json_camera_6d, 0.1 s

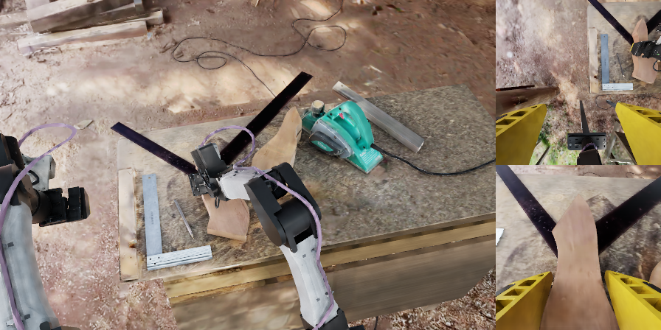R -103 39 1221, -18 -4 98, 96 -24 16, 70. L -378 93 838, -6 23 97, 98 -17 11, 94. Camera 1003, 0 -64 -77
{"right": {"position": [-0.103, 0.039, 1.221], "rotation": [-0.233, -0.969, -0.080, 0.956, -0.244, 0.164], "gripper": 0.070}, "left": {"position": [-0.378, 0.093, 0.838], "rotation": [-0.193, -0.958, 0.214, 0.979, -0.174, 0.106], "gripper": 0.094}}

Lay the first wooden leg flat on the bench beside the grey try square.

{"right": {"position": [-0.101, 0.050, 1.223], "rotation": [-0.242, -0.968, -0.061, 0.954, -0.249, 0.165], "gripper": 0.030}, "left": {"position": [-0.378, 0.093, 0.838], "rotation": [-0.193, -0.958, 0.213, 0.979, -0.174, 0.106], "gripper": 0.094}}
